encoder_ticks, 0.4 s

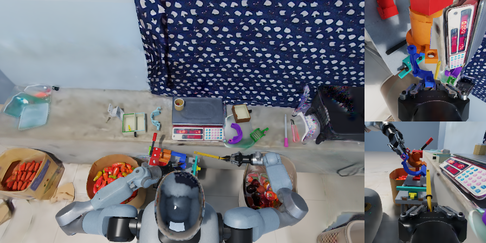R joints -29 36 -19 57 46 29 -74, 451 -249 12, 14 93 -35, 99 -13 5, 11. L joints 50 -36 11 -129 -154 -11 -36, 365 7 93, 44 -68 -58, 64 -22 74, 22. Camera -88 -12 1334, 52 2 -85, 4 -100 0
1716,2454,1831,2701,2575,2373,1204,11,2620,1642,2168,584,301,1918,1642,22

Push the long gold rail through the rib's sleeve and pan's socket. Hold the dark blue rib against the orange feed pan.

1716,2454,1831,2701,2575,2373,1204,0,2651,1636,2126,583,308,1934,1626,0
